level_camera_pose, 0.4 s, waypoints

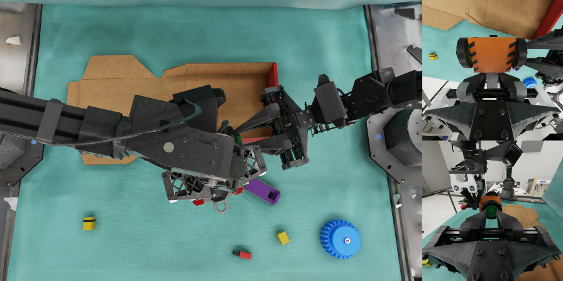R 68 512 115, -96 -2 -27, -27 0 96, 22. L 16 516 42, 0 100 -2, 96 0 29, 28. Camera 680, 2 98 21, 100 -2 0
R517628279404498473473500596022 L504629260500600498596500529028

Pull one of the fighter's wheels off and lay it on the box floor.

R526628282404503472472499596000 L504629261500600498596501529000
